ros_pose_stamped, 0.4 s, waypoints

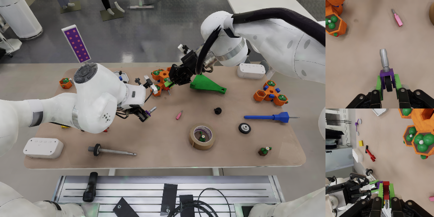R 494 -13 161, -23 76 -61, 18 -58 -79, 12. L 375 89 105, 21 -32 -92, -79 -61 3, 25. Camera -10 -1 721, 56 2 -83, 0 -100 -2
right_pose: {position: {x: 0.4937, y: -0.0134, z: 0.1612}, orientation: {x: -0.887, y: -0.131, z: 0.064, w: 0.438}}
right_gripper: {position: 0.0124}
left_pose: {position: {x: 0.3752, y: 0.0893, z: 0.1051}, orientation: {x: 0.881, y: -0.430, z: 0.169, w: 0.100}}
left_gripper: {position: 0.0252}

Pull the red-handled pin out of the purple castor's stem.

right_pose: {position: {x: 0.4500, y: -0.0169, z: 0.1351}, orientation: {x: -0.931, y: -0.103, z: 0.053, w: 0.346}}
right_gripper: {position: 0.0002}
left_pose: {position: {x: 0.3601, y: 0.1300, z: 0.0696}, orientation: {x: 0.945, y: -0.317, z: 0.079, w: 0.032}}
left_gripper: {position: 0.0003}
